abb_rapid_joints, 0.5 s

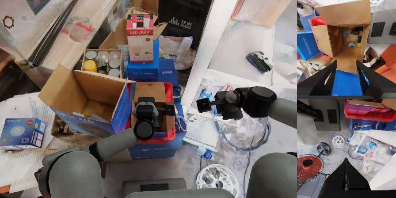R joints -49 87 -61 -143 -5 45 -63, 319 -238 375, 1 0 -100, 100 0 1, 0. L joints -16 36 -61 -132 -84 63 -93, 380 40 284, 26 -2 -96, -96 7 -26, 52. Camera 44 49 1023, 48 -3 -87, -5 -100 0
T_ROB_R: MoveAbsJ [-48.9,87.4,-61.4,-143.2,-5.4,44.5,-63.4], vmax, fine, tool0;
T_ROB_R: g_MoveTo 0.0;
T_ROB_L: MoveAbsJ [-15.7,35.6,-61.3,-131.6,-84.0,63.2,-93.1], vmax, fine, tool0;
T_ROB_L: g_MoveTo 52.3;

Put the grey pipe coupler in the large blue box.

T_ROB_L: MoveAbsJ [-13.3,33.1,-58.7,-121.1,-73.5,59.9,-81.1], vmax, fine, tool0;
T_ROB_L: g_MoveTo 53.2;
